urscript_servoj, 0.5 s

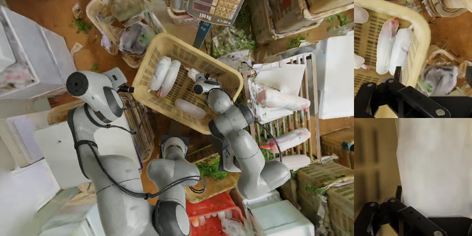R joints 38 84 -13 -86 -55 167 26, 503 -2 -277, 27 -28 -92, -87 34 -36, 82. L joints -4 -10 42 -134 8 126 40, 382 519 287, 0 -1 -100, 11 99 -1, 87. Camera 391 242 1051, -18 -2 -98, 9 -100 0
servoj([0.6715, 1.4724, -0.2249, -1.5016, -0.9628, 2.9184, 0.4492]) # right
rq_move(16) # right
servoj([-0.0655, -0.1677, 0.7264, -2.3462, 0.1395, 2.2060, 0.6901]) # left
rq_move(1) # left

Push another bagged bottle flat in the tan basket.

servoj([0.6582, 1.4798, -0.2164, -1.4831, -0.9597, 2.9078, 0.4298]) # right
rq_move(0) # right
rq_move(0) # left
